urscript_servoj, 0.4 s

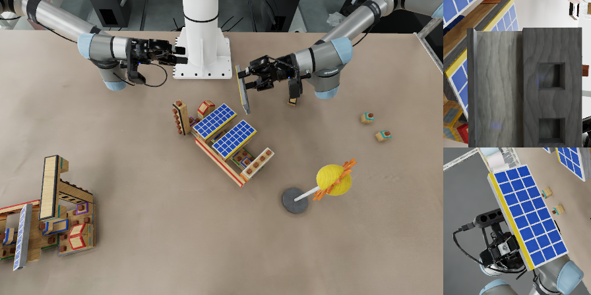R joints 11 -73 87 28 91 125, 236 -51 217, 9 99 -5, -49 0 -87, 79. L joints -26 -103 -90 -192 -113 -105, 306 134 175, 1 -92 -38, 10 -38 92, 66. Camera 800 5 697, -43 7 -90, 6 100 5
servoj([0.1884, -1.2753, 1.5159, 0.4881, 1.5850, 2.1867]) # right
rq_move(24) # right
servoj([-0.4586, -1.7977, -1.5634, -3.3556, -1.9639, -1.8275]) # left
rq_move(62) # left

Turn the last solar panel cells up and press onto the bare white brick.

servoj([0.1893, -1.2749, 1.5153, 0.4874, 1.5860, 2.1860]) # right
rq_move(26) # right
servoj([-0.2759, -2.0417, -1.3707, -3.7047, -1.8493, -2.1939]) # left
rq_move(180) # left
